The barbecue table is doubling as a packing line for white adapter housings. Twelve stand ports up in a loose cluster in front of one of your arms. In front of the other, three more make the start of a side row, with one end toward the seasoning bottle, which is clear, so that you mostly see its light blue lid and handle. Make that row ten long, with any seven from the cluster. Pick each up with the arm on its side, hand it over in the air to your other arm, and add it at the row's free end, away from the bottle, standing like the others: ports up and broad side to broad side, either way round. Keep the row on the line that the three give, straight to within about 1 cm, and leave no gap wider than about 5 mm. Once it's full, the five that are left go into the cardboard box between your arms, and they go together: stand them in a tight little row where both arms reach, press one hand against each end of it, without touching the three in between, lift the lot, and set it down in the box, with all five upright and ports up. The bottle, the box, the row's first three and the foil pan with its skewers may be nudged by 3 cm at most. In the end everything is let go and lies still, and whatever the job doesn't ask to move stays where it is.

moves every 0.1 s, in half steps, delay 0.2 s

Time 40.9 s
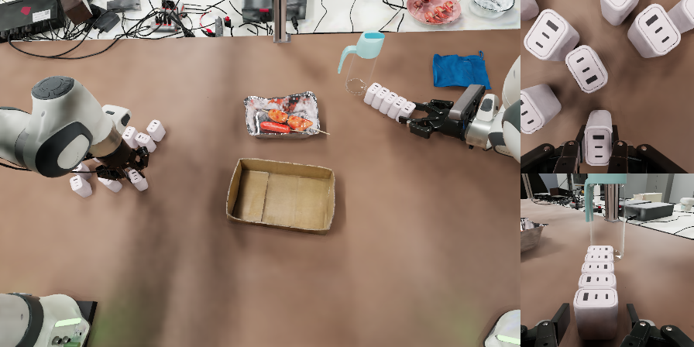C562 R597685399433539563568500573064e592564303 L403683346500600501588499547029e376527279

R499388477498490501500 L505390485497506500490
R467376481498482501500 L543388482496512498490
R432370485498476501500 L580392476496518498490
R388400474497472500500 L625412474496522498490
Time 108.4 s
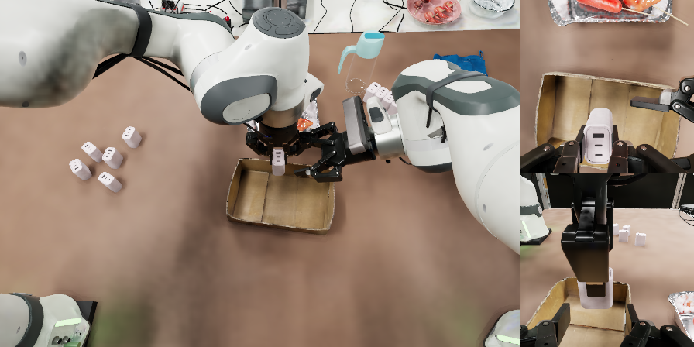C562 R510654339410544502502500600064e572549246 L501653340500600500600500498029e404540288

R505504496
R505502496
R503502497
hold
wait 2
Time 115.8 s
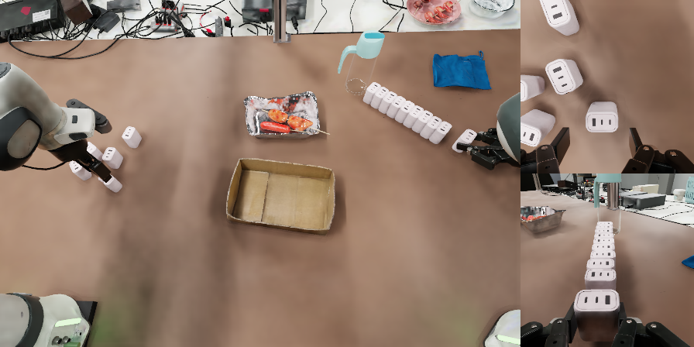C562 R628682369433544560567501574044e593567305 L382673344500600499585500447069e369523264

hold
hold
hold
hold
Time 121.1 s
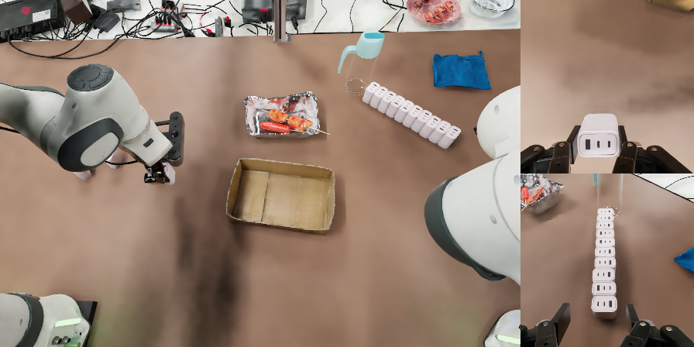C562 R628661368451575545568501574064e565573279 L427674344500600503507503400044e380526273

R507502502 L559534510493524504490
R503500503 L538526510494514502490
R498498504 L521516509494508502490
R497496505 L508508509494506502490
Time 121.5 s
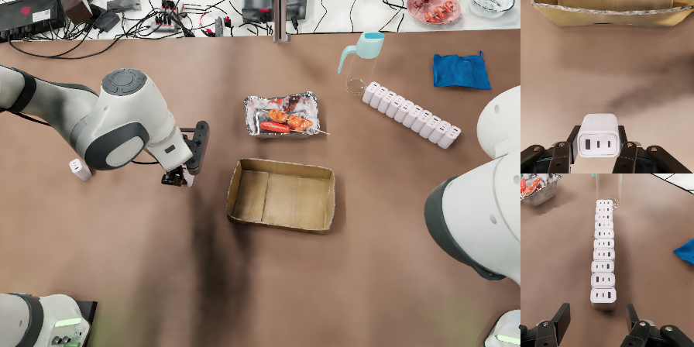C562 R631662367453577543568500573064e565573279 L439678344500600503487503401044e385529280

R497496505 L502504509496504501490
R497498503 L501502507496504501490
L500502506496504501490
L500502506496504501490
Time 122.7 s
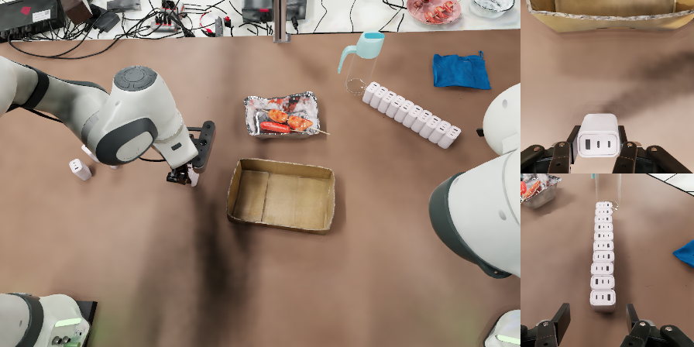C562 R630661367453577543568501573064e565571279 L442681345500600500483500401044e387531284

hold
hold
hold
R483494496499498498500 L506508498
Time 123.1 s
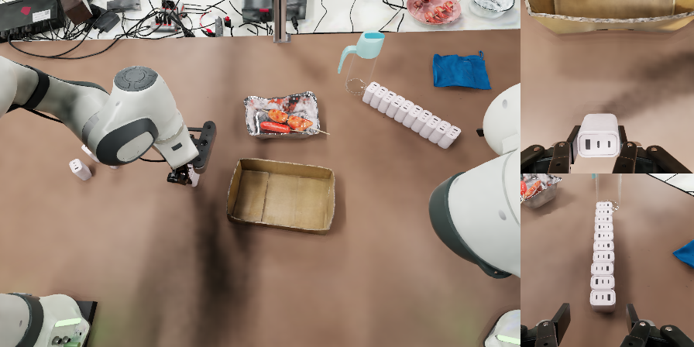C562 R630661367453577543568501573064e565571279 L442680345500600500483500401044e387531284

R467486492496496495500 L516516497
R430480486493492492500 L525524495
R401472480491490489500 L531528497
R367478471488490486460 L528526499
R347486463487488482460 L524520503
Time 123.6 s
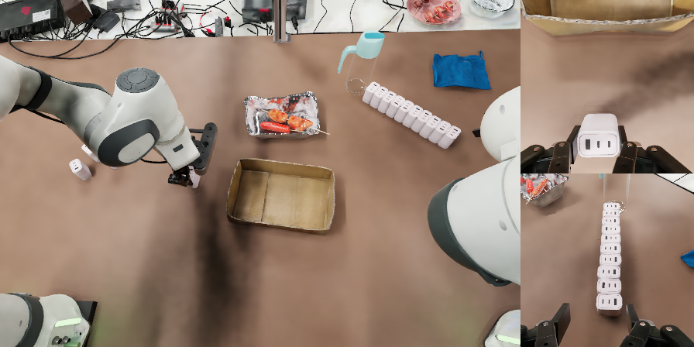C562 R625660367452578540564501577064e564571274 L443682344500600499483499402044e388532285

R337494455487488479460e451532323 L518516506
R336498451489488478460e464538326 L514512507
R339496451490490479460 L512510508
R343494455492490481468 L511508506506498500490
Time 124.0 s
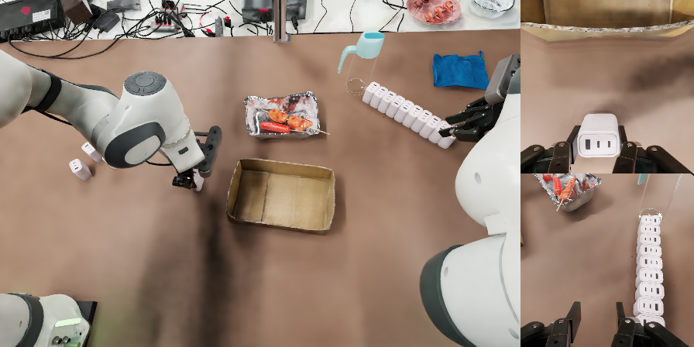C562 R601659363453583530556502583036e558572255 L445684344500600497482497402044e389533287

R346494461493490482478 L511508506507498499490
R345494467493490482488 L511508506507498499490
R345498470496490483500e505532414 L511508506506498498522
R341502471496490483500e507526428 L510508505504498499522
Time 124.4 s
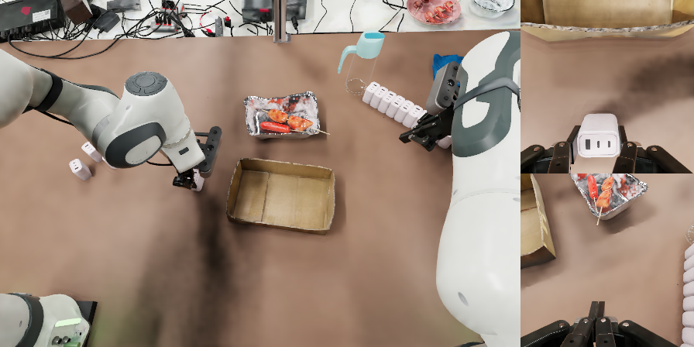C562 R574659355457588521547502588001e556575234 L445684344500600498482498402044e389533287

R339506469495488485500 L504506505503498500522
R336506469495488485500 L501504504503498500516
R336506469497488487500 L500484506502498499507
R336508472497490487500 L498464504
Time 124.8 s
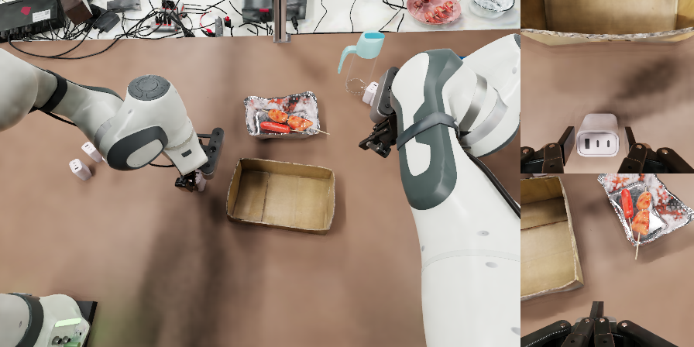C562 R552658351460590516539501592000e557577224 L446685344500600499482499402058e390534288

R335512470498490489500e497522487 L497442503
R336514469500490487500e496520495 L496424498
R335518468498490489500 L469416498
R335518465498490491500 L443416499
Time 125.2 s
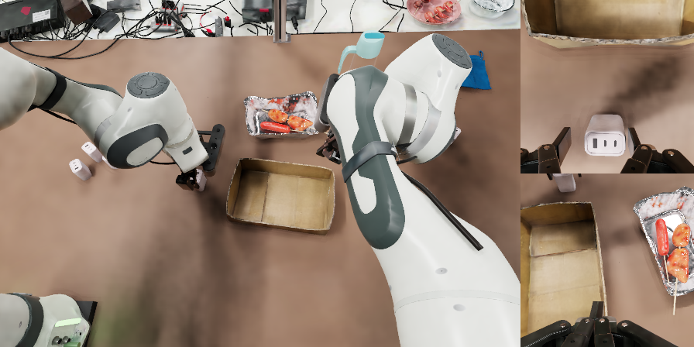C562 R523657345463592510528501596000e558579220 L447683346501600502484502401066e389533286

R351522470499492493500 L399432508494504502500
R370528477498494494500 L360450512494506502500
R403534488498496494500e484522530 L331468516494506502500
R429540495496500493500e486520530 L317480517494506502500
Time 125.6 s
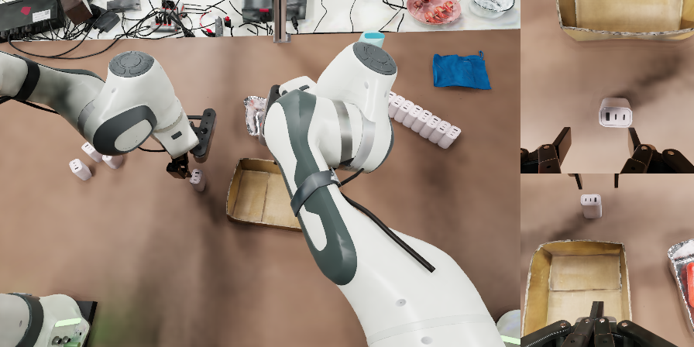C562 R498657339464593507518500598000e557580221 L442673350501600503485503401066e385529280

R460536500496502493500 L317486517494506502500
R480530498498506494500 L323488518496506501500
R493526498496508495500 L333492517494506500500
R500526494496508495500 L338496517496506498500
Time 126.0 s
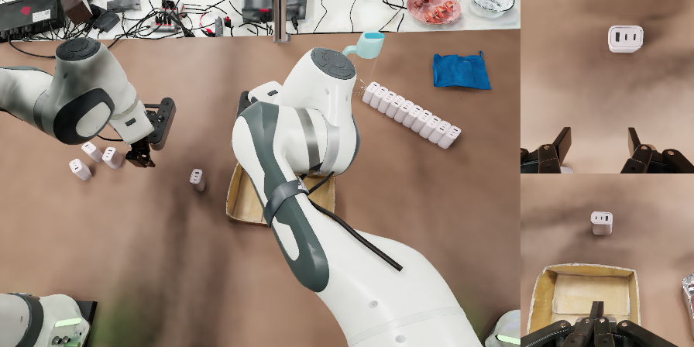C562 R487659338464593506514499599000e556581224 L419672356500600502485502401066e379527277

R502528493496508495500 L357500515496506498500
R502528493496508495500 L376504512497506497500
R502526493496506495500 L407506506497506497500
R500518497499504496500 L432508503497506497500
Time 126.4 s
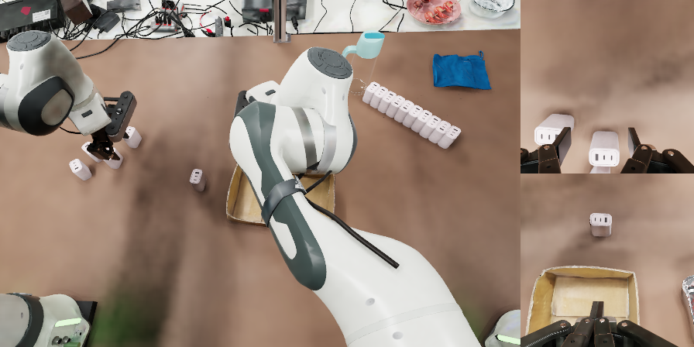C562 R486659339464593506514499599000e556582224 L394672362498600501485501401066e373526278

R501510502 L463508497497506497500
R501504504 L483506496499506496500
L496504495499506496500
L498502494499506496500
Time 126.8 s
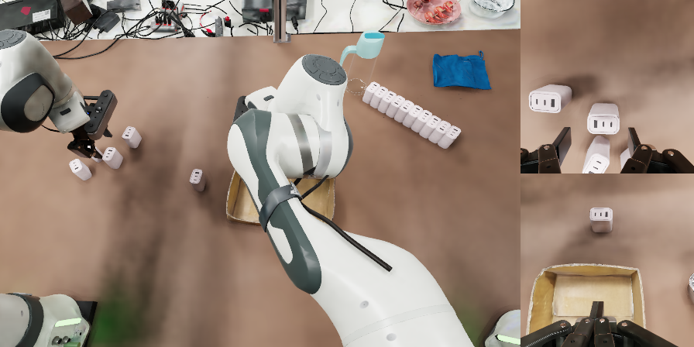C562 R486662338466594505517500599000e555583224 L381673364498600501485500401066e371526279

L499502493499506496500
L499500493499504496500
R500496497 L498500494
R500496497 L498500494
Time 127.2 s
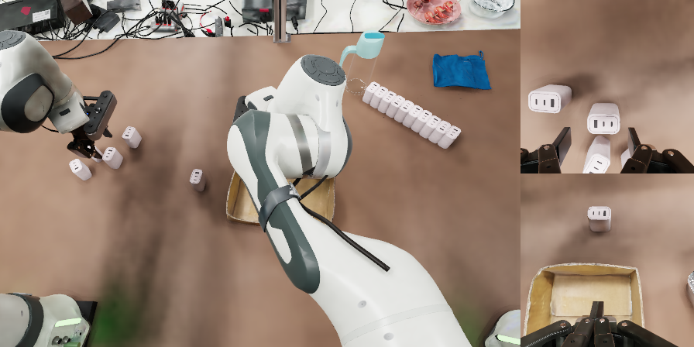C562 R487662338467594506517500599000e555583225 L381673364498600501484500401066e371527279

L500500494
L503500495
L505500496
L503498497
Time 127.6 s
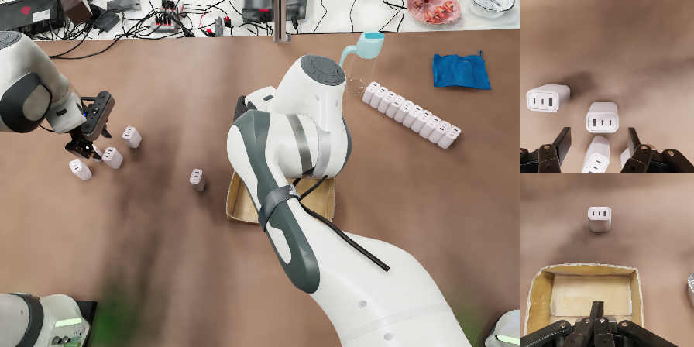C562 R486662338467594506517500599000e555583225 L380673364499600500483500402066e370527279

hold
hold
hold
hold
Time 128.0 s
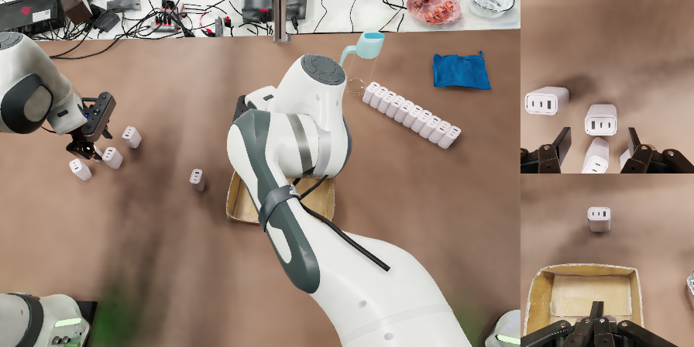C562 R486662338467594506517500599000e555583225 L380673364500600500482500402066e370527279

hold
hold
hold
hold
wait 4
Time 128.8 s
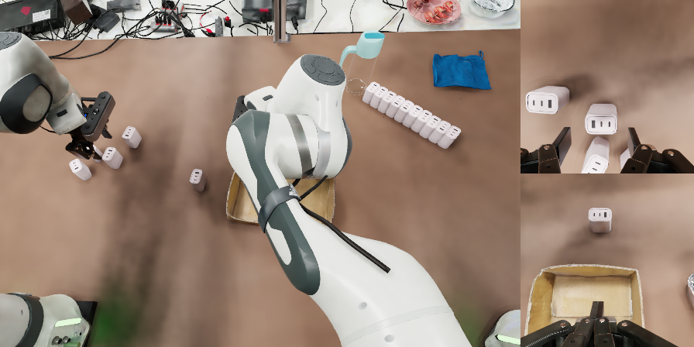C562 R486662338467594506517500599000e555583224 L380673363500600500482500402066e370526278

hold
L502514499
L502528499
L503548497
L503566500
L504570502
L502566506
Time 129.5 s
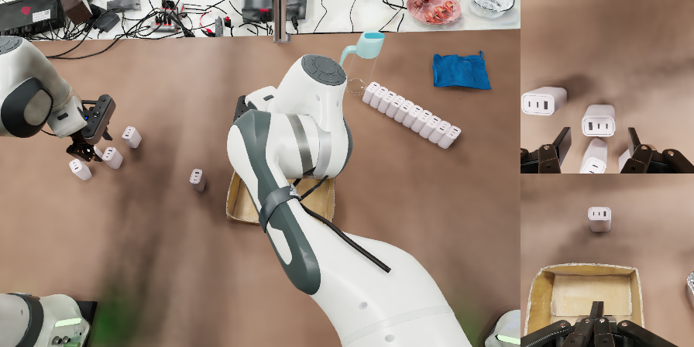C562 R487662338467594506517500599000e555583224 L380675362500600501482501402066e370527280

L504548507
L503532510
L503520513
L502512514
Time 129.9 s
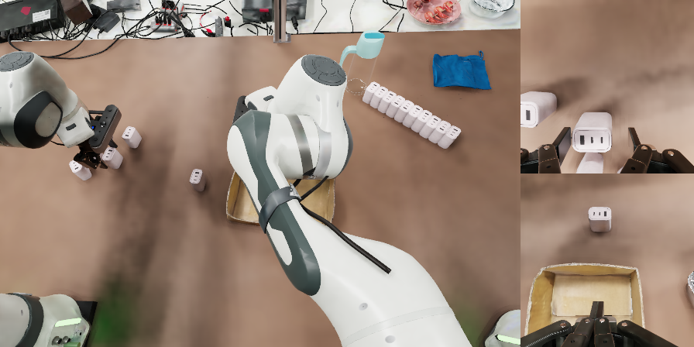C562 R487662338467594506517500599000e555583224 L380682361500600500482500402066e371529285

L502510514
L502510514
L502512511
L502512509
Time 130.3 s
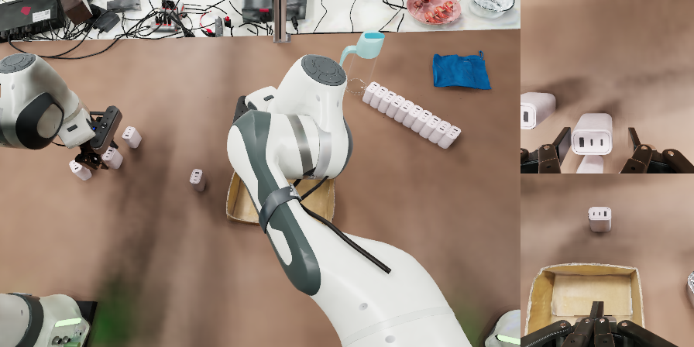C562 R487662338467594506517500599000e555583224 L380683361500600501482501402066e371529286

L502508506498500501460
L501504502498502501460
L501500502500502500460
L500496497500500500460
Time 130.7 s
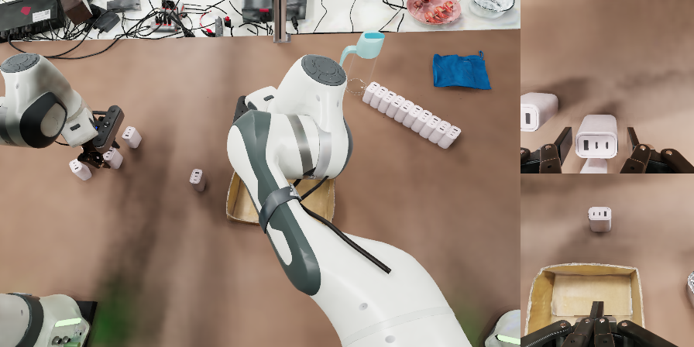C562 R487662338467594506517500599000e555583224 L381685363500600500483500402059e371531288

L500496497500500500460
L500496497500500500460
L500478497500500500460
L500460497
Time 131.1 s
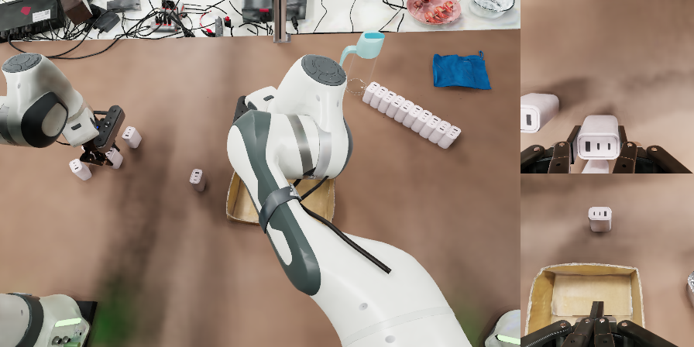C562 R487662338467594506517500599000e555583224 L381685363500600500482500402044e371531289

L503438495
L506420489
L536422477
L565430465
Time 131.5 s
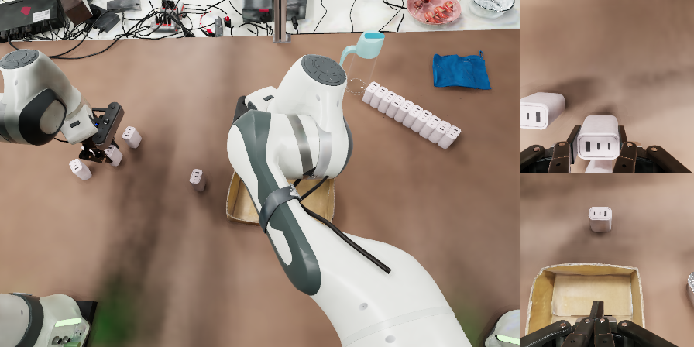C562 R487662338467594506517500599000e555583224 L381683364500600501482501402044e371530287

L605454450
L630474436
L646494427
L647506426
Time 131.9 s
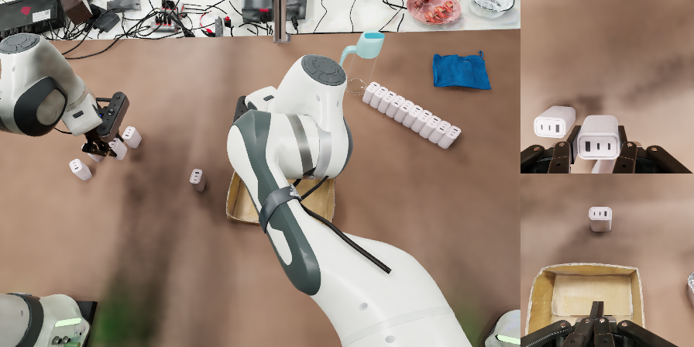C562 R487662338467594506517500599000e555583224 L392673363500600502482502402044e373527279

L641514431
L637522438
L619530448
L606534461
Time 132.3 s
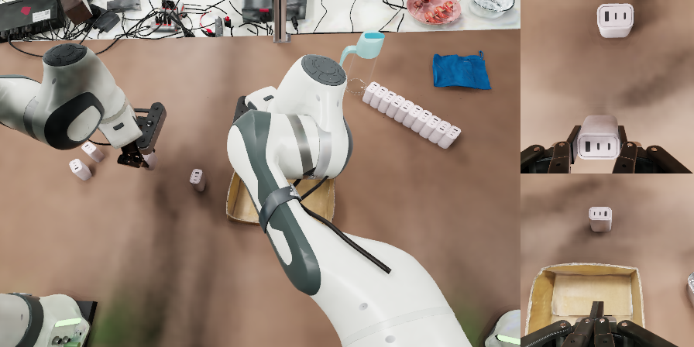C562 R487662338467594506517500599000e555583224 L416674353500600501482501402044e378527277

L581536478
L563536488
L537526497
L520518504
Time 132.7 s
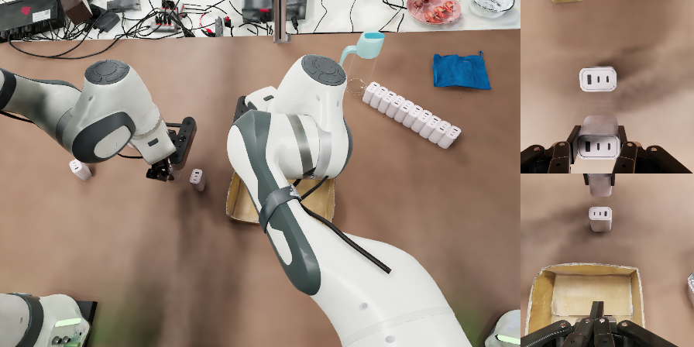C562 R487662338467594506517500599000e555583224 L432677346499600500482500402044e382528280

L508508506
L502504506
L501502504
L501502504
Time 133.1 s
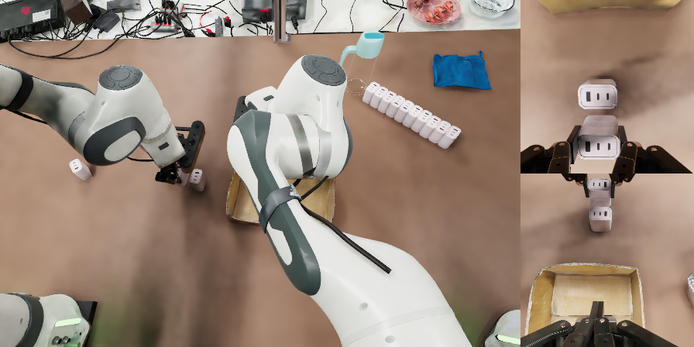C562 R487662338467594506517500599000e555583224 L435680346499600500482500402044e384530283

L501502504
hold
hold
hold
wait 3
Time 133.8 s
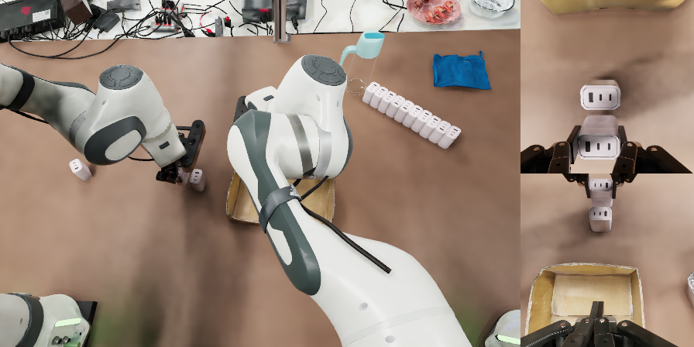C562 R487662338467594506517500599000e555583224 L435680346500600500482500402044e385530283

hold
L512508495500498497490
L522518492499498496490
L529526488498498494490
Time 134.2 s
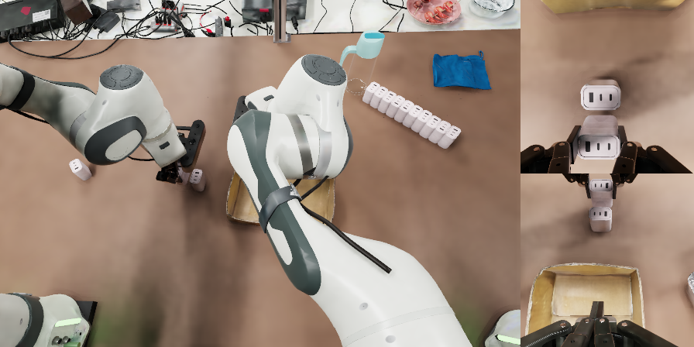C562 R487662338467594506517500599000e555583224 L435680346500600500482500402044e385530283

L534530487498498494490
L526524491
L519514494
L510508497
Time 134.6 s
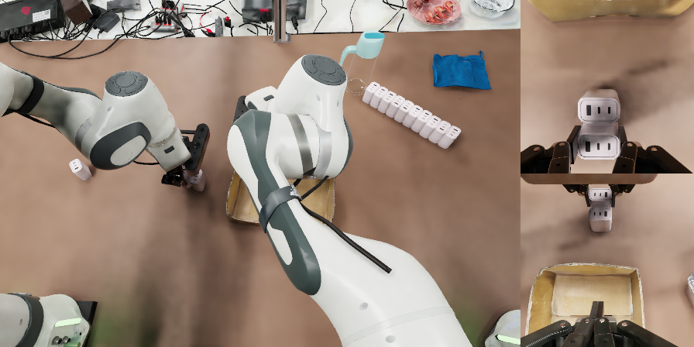C562 R487662338467594506517500599000e555583224 L439683345502600500483501402044e386531285

L507502499
L506500498
L506500498
L505500496
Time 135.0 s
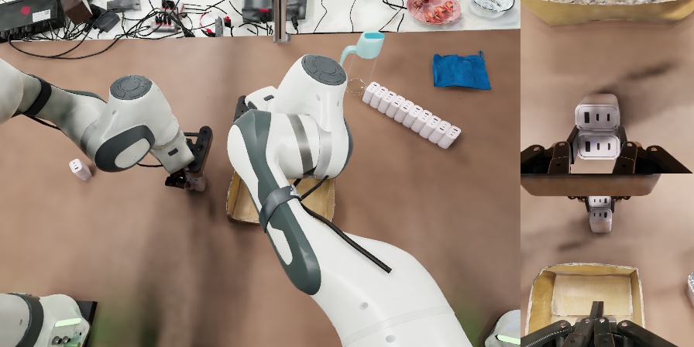C562 R487662338467594506517500599000e555583224 L440685345502600500483500401044e387532287

L505500496
L505500496499498498522
L505500496499498498522
L503500497499500498522
L500500500500500500516
L498484501500500500507
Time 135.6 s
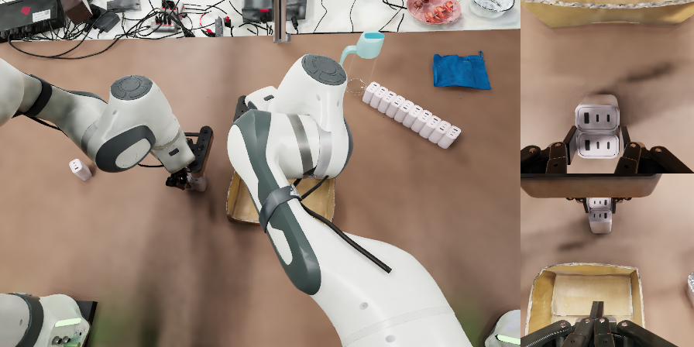C562 R487662338467594506517500599000e555583224 L440685345503600500483500401050e387532287

L497468503
L496448501
L492430499
L473422505
